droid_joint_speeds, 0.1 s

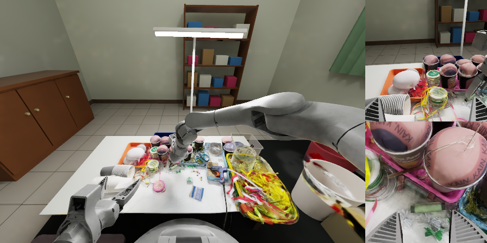R joints 39 -11 -115 -73 132 -36 -34, 569 73 55, 30 18 -94, 52 -86 0, 69. L joints 125 -16 -7 -163 6 17 -20, 339 257 226, 93 -2 -36, -3 -100 -3, 119. Base. Camera 34 25 673, 86 0 -50, 1 -100 1

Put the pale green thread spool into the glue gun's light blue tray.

[-0.11, 0.13, -0.05, 0.29, -0.15, -0.01, 0.19, 0.41, 0.00, 0.00, 0.00, 0.00, 0.00, 0.00, 0.00, 0.01, 0.000, 0.000, 0.00]
